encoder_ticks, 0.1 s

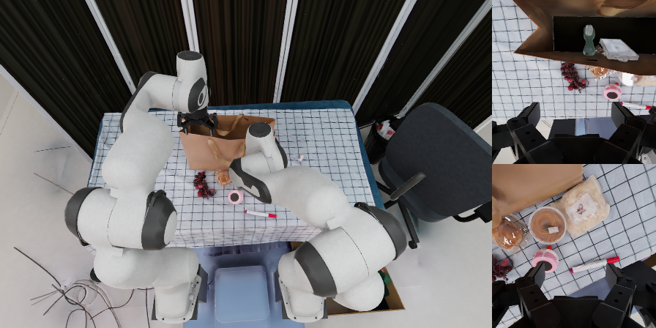R joints 6 -16 20 -151 7 134 0, 369 -70 209, 0 -1 -100, -42 -91 1, 74. L joints 4 -6 -15 -116 0 102 -55, 484 154 356, -13 5 -99, -2 -100 -5, 85. Camera -128 -19 1227, 48 -1 -88, 0 -100 0
2116,1863,2279,336,2133,3577,2050,74,2094,1981,1875,733,2047,3212,1423,85

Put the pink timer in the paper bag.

2124,1921,2323,339,2129,3639,2154,79,2106,1917,1905,657,2012,3248,1489,85
